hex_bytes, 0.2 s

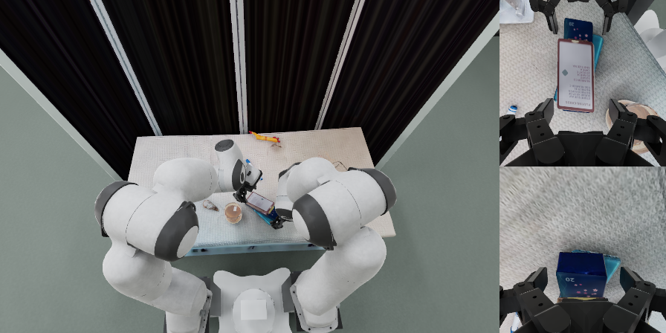R 109 1134 411, -40 89 24, -52 0 -85, 85. L -13 1045 475, 25 96 -12, -51 2 -86, 66. Camera 1168, -1 86 51, 100 1 0

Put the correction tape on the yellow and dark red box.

7DE7FB7708027F97FF0007018A37798007987E7393
